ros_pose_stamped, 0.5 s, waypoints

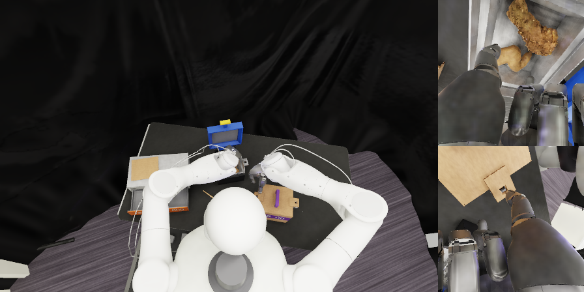R 390 -141 170, -41 -9 -91, -87 -26 42, 55, tips -47 -66 205, -45 -134 203, -23 -72 106, -6 -78 95, 15 -80 89. L 541 -21 87, 5 17 -98, 95 -30 -1, 65, tips -53 62 200, -51 142 201, -18 76 104, 0 81 93, 21 83 87. Camera 10 32 1243, 48 1 -88, 2 -100 0
right_pose: {position: {x: 0.3897, y: -0.1409, z: 0.1704}, orientation: {x: 0.782, y: -0.586, z: -0.138, w: 0.162}}
right_gripper: {position: 0.0551}
right_thumb: {thumb_x: -0.0473, thumb_y: -0.0658, thumb_z: 0.2053}
right_index: {index_x: -0.0454, index_y: -0.1335, index_z: 0.2029}
right_middle: {middle_x: -0.0233, middle_y: -0.0719, middle_z: 0.1060}
right_ring: {ring_x: -0.0055, ring_y: -0.0775, ring_z: 0.0947}
right_little: {little_x: 0.0152, little_y: -0.0798, little_z: 0.0886}
left_pose: {position: {x: 0.5405, y: -0.0214, z: 0.0866}, orientation: {x: -0.803, y: -0.590, z: -0.068, w: 0.054}}
left_gripper: {position: 0.0651}
left_thumb: {thumb_x: -0.0528, thumb_y: 0.0615, thumb_z: 0.2005}
left_index: {index_x: -0.0513, index_y: 0.1418, index_z: 0.2014}
left_middle: {middle_x: -0.0182, middle_y: 0.0760, middle_z: 0.1039}
left_ring: {ring_x: -0.0002, ring_y: 0.0813, ring_z: 0.0929}
left_little: {little_x: 0.0206, little_y: 0.0830, little_z: 0.0867}

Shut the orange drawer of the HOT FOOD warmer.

right_pose: {position: {x: 0.3897, y: -0.1411, z: 0.1704}, orientation: {x: 0.782, y: -0.586, z: -0.138, w: 0.163}}
right_gripper: {position: 0.0572}
right_thumb: {thumb_x: -0.0473, thumb_y: -0.0661, thumb_z: 0.2053}
right_index: {index_x: -0.0451, index_y: -0.1328, index_z: 0.2029}
left_pose: {position: {x: 0.5345, y: -0.0162, z: 0.1539}, orientation: {x: -0.801, y: -0.594, z: -0.058, w: 0.040}}
left_gripper: {position: 0.0000}
left_thumb: {thumb_x: -0.0397, thumb_y: 0.0903, thumb_z: 0.1939}
left_index: {index_x: -0.0388, index_y: 0.1069, index_z: 0.1945}
left_little: {little_x: 0.0206, little_y: 0.0829, little_z: 0.0868}
